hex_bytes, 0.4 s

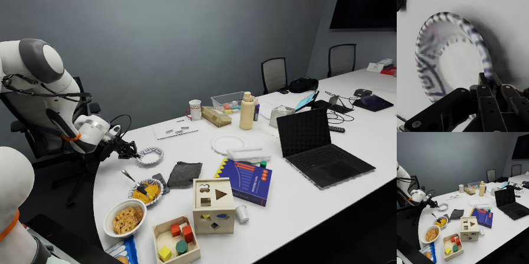R -373 614 779, 63 77 11, -75 64 -14, 9. Camera 646, -3 51 86, 100 5 0

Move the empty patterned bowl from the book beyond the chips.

8068047FD7EC803810A8A
